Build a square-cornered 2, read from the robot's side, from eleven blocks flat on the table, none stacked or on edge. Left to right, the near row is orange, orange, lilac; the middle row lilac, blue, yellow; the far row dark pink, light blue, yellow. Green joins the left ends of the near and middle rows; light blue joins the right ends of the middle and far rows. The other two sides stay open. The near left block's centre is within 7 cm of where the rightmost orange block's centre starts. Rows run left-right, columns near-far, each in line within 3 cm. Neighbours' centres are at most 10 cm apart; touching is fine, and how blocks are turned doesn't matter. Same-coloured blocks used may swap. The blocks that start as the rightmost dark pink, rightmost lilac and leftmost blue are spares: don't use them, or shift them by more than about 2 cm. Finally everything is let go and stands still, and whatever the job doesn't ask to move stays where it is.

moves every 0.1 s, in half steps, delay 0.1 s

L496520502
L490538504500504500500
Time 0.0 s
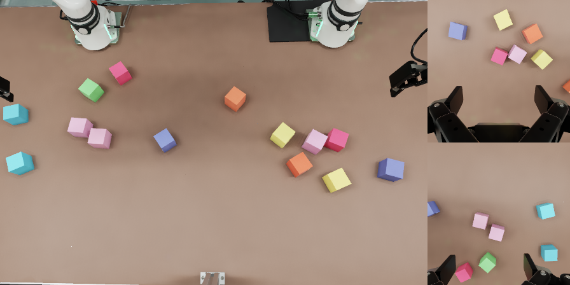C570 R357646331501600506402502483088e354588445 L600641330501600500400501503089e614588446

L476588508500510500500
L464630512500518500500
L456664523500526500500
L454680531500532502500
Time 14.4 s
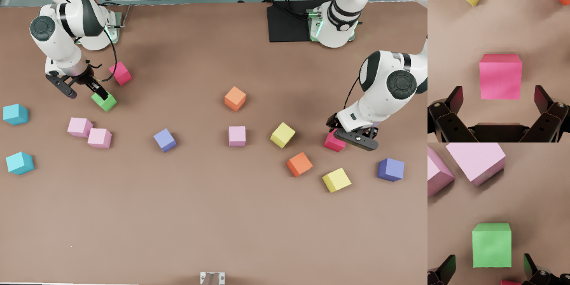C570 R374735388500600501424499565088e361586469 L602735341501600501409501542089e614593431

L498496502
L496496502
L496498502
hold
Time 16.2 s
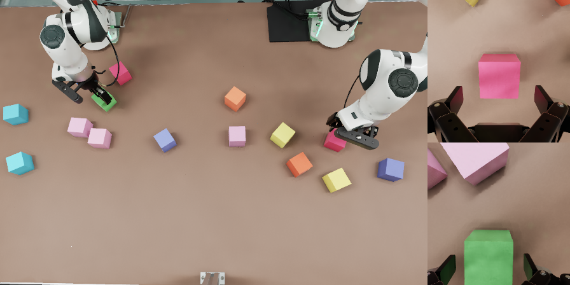C570 R373745388498600499422499562088e360587455 L601735341500600500409500542089e614593431

R512538484500506496460
R510526484500506496460
R508522486500508496460
R506520486500508496460
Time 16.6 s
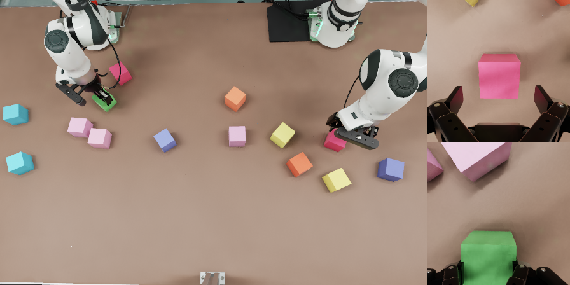C570 R374749388498600500422499562055e360588449 L601735341500600500409500542089e614593431

R504508496500506496460
R502498504500506496460
R502454512502506496490
R502408518502504496490
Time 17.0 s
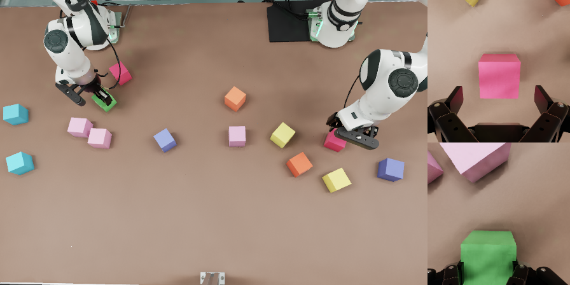C570 R374748387499600500423499563055e360587451 L601735341500600500409500542089e614593431

R528368510500498498490
R556342499496494500490
R606364491494488498490
R644398486494486496490
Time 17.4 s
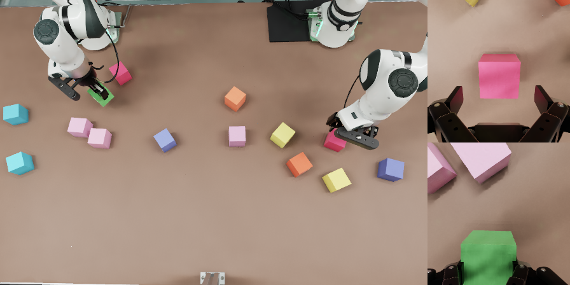C570 R377733387498600502422498562055e362586468 L601735341500600500409500542089e614593431

R672446484498484496490
R686484480504482494490
R692504476508478494490
R696518469512476494490
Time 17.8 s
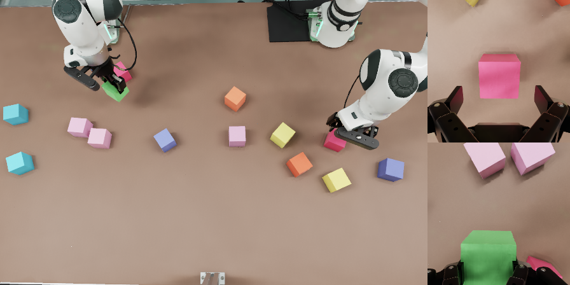C570 R399720384497600495415500553055e364586476 L601735341500600500409500542089e614593431

R696524463512474496490
R700528461514472494490
R702528463514472494490
R702528463514472494490
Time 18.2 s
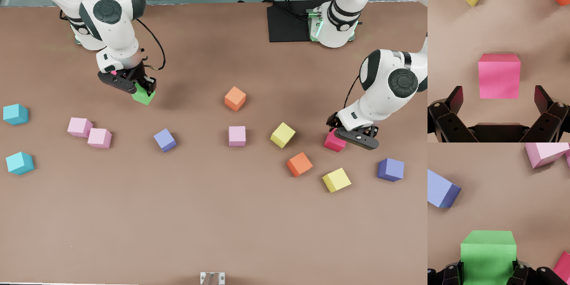C570 R425720379497600494408500538055e367587460 L601735341500600500409500542089e614593431

R704526465514472496490
R704526465514472496490
R704526465514474496490
R700528461512474498490
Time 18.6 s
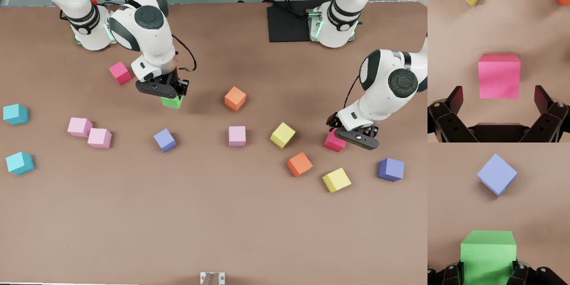C570 R453719374499600495402500522055e372593440 L601735341500600500409500542089e614593431

R697534459512476498490
R697540459512478500490
R691548460510482500490
R688556462510484500490
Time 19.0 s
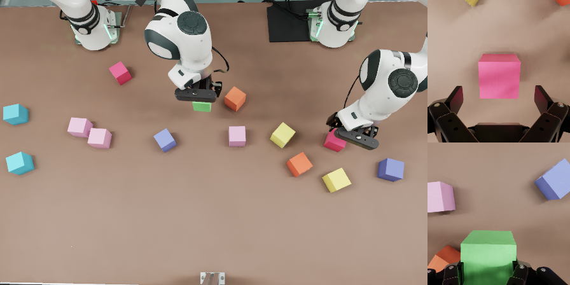C570 R480719369500600496400500507055e383605424 L601735341500600500409500542089e614593431

R656558466510488500490
R626560472508490500490
R586554477508494502490
R558546481506496502490
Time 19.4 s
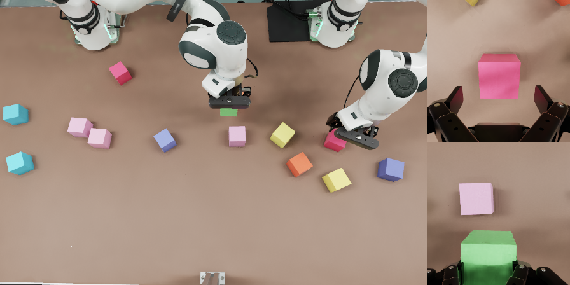C570 R502723365500600497400500501055e397620417 L601735341500600500409500542089e614593431

R534536488506498502490
R520530492506498500490
R512528496506498500490
R508528500
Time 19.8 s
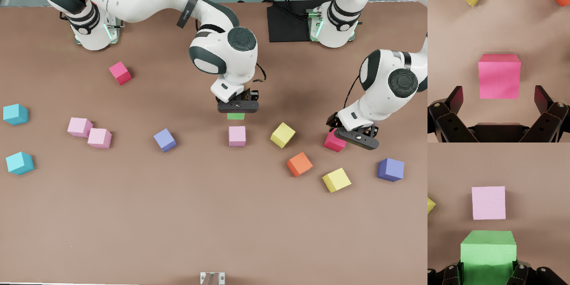C570 R507724363500600498400500501055e401627416 L601735341500600500409500542089e614593431

R506530502506498502490
R506530504506498502490
R508528504
R508520502
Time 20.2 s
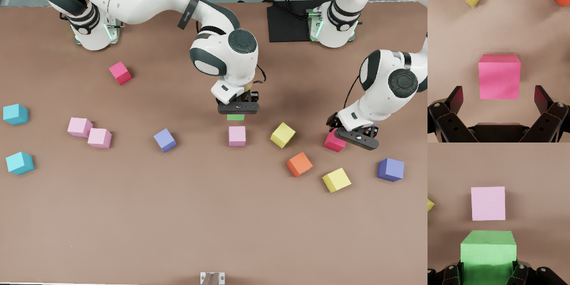C570 R507726363500600499400500500055e402628415 L601735341500600500409500542089e614593431

R506510502
hold
R500494500
R498492502
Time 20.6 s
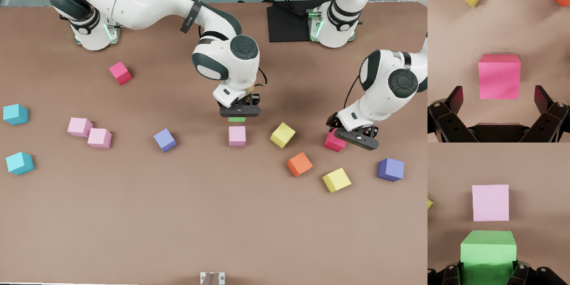C570 R508729363500600500400500500055e403631414 L601735341500600500409500542089e614593431

R496494502
R496496502
R496498504
R496498504
R496498504
R496498502
R496498502
R496498502
R496498502
R496498502
R496498502
R496498502
R496498502
R496498502
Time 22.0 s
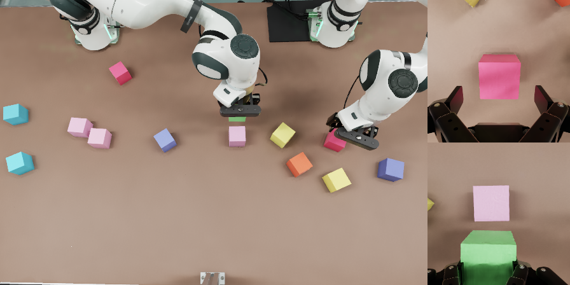C570 R508728363500600500400500500055e403631415 L601735341500600500409500542089e614593431

hold
hold
hold
hold
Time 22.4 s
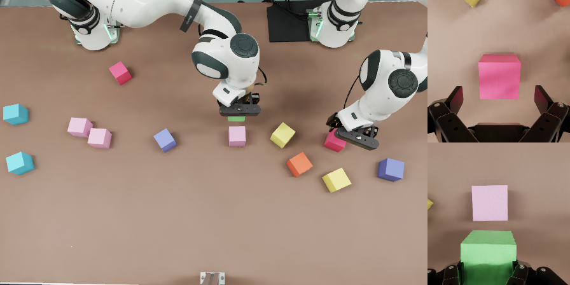C570 R507728363499600500400499500055e403630415 L601735341500600500409500542089e614593431

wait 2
R508520500 L500522494
R514538500 L498544486
R514568500 L498570486
R518596498 L498588486
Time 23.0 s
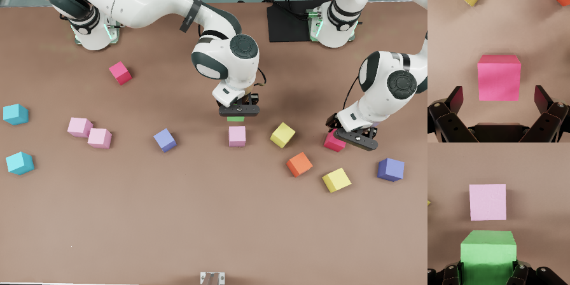C570 R506729364499600500400499500055e403631415 L601737341500600501409500542089e614594429

R522608498 L502584488
R522610496 L504570490
R524588494 L506546490498502498460
R524568492 L508528490496502498460
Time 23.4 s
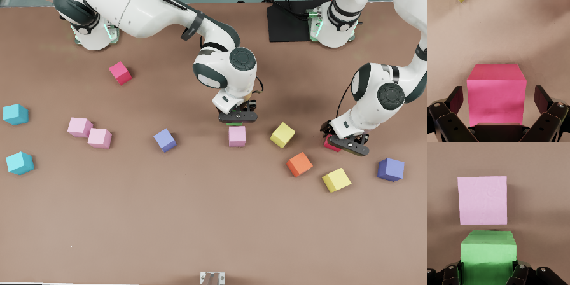C570 R506742364498600502400498500055e405635413 L600749340499600502409498541088e614599421

R524544490 L508510490496504496460
R524530488 L510502494496504496460
R526522488494500496533 L510498494498504496460
R526520488494500496533 L510500496498502496460
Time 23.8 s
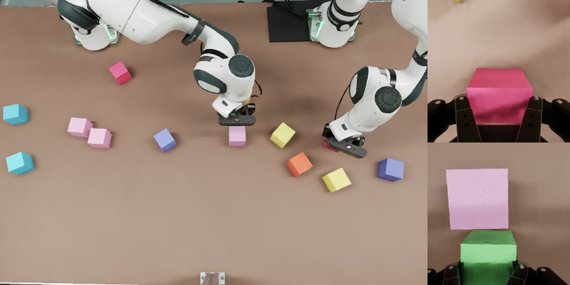C570 R506748365499600502400499500055e406638413 L600751340498600501409498541054e614600419

R524520488496500498533 L510488506498502496460
R522520490496500498526 L512476516498502496460
R516510494496500498514 L508432522
R508496498 L508388526
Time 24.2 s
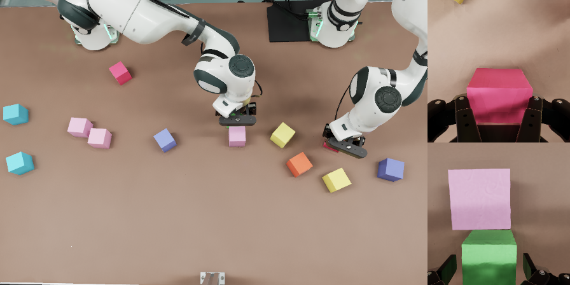C570 R507748365499600502400499500087e406638413 L600751339499600501409499541054e614600420

R498460500 L488356520
R490426502 L466342514498498498490
R474402498496496500500 L426366501500492500490
R456392497498490502500 L396398485500488500490
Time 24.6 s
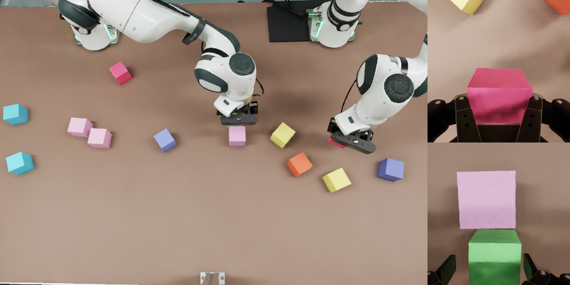C570 R508745364501600501400501499088e406637413 L598733338501600500409501541054e613594429

R418406489500484502500 L366442466502484502490
R388424483502478504500 L347476450502480502490
R358452476502470504500 L341500438504478502490
R342470474504464502500 L341512430504476502490
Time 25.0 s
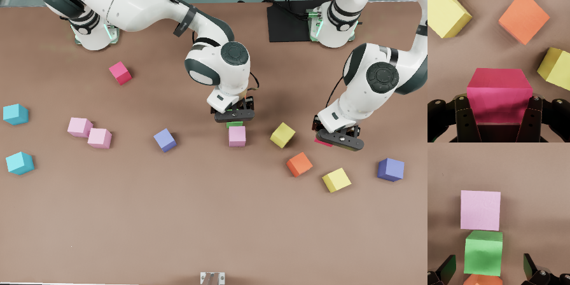C570 R500732359500600498400500491088e399627413 L578721334500600498406501533054e609593432

R338482474504460500500 L345518422504476500490
R338488476504458500500 L347516418504474498490
R340490480504458498500 L347512418504474498490
R344492482502458498500 L345510416504474496490
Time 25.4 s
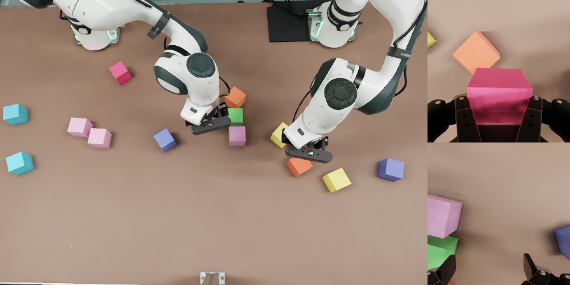C570 R478731350499600499404499472088e386618411 L553722325499600499402499519054e601601421

R348494484502460498500 L345512416502476496490
R348498484502462498500 L345514414502478496490
R366500490502468498500 L353522416500480498490
R384502493502474498500 L363528416500484498490
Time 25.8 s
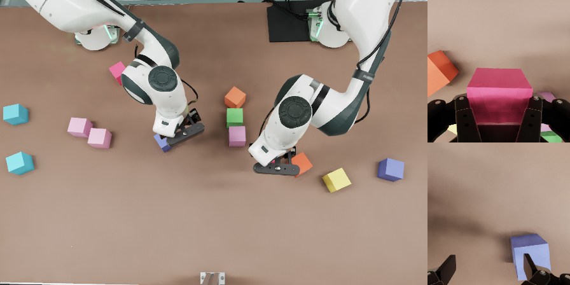C570 R455733343499600500412499453088e374612412 L528723316499600500400499507054e590613410

R416500503500482498500 L393528427500488498490
R442498511500488498500 L421526437500492496490
R464494516500494498500 L451518449500494496490
R476490516 L473510458
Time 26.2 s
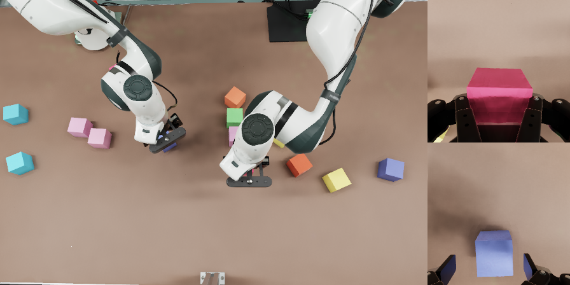C570 R441736340499600500416499445088e368609412 L510727309499600501400499501054e580630403

R484486516 L492502468
R488484514 L504498476
R492482514 L510494482
R492482514 L514494486
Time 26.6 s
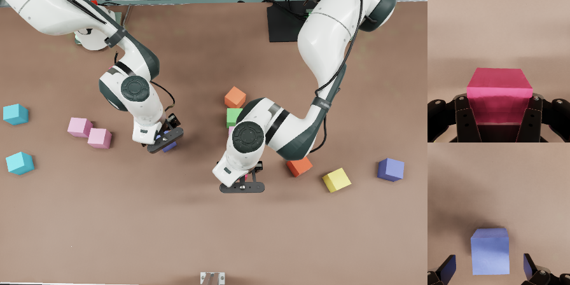C570 R440736340499600500417499445088e367609412 L506729306499600501400499500054e577638401

R492482514 L514496490
R492484514 L514496490
R494488510 L510498492
R498494506 L506500494
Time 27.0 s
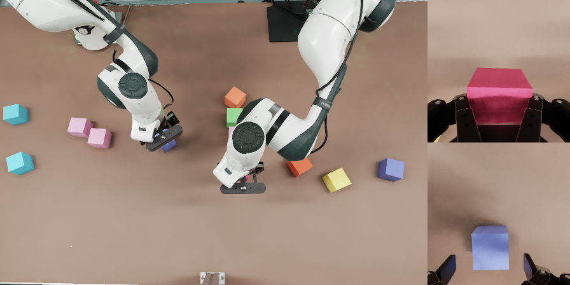C570 R439735341500600500417500444088e367607414 L507728305500600501400500499054e577638401

L502502496
R504502500
R504504498
R504504496
